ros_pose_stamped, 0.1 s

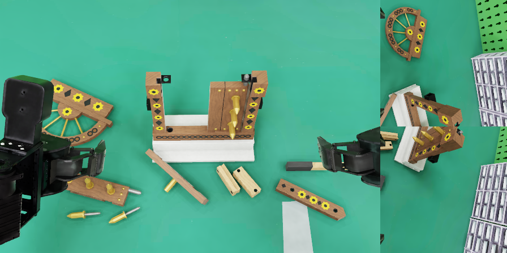R 488 -187 222, 72 20 -66, 30 -95 4, 104. L 478 243 218, 75 -14 -64, -22 -97 -5, 104. Camera 140 55 832, 50 0 -86, 1 -100 0
right_pose: {position: {x: 0.4885, y: -0.1867, z: 0.2216}, orientation: {x: -0.900, y: -0.147, z: -0.408, w: 0.047}}
right_gripper: {position: 0.1038}
left_pose: {position: {x: 0.4777, y: 0.2435, z: 0.2183}, orientation: {x: 0.899, y: -0.109, z: 0.423, w: 0.026}}
left_gripper: {position: 0.1038}

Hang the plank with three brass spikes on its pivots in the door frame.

right_pose: {position: {x: 0.4672, y: -0.1964, z: 0.2115}, orientation: {x: -0.920, y: -0.167, z: -0.352, w: 0.049}}
left_pose: {position: {x: 0.4548, y: 0.2439, z: 0.2115}, orientation: {x: 0.922, y: -0.137, z: 0.360, w: 0.034}}
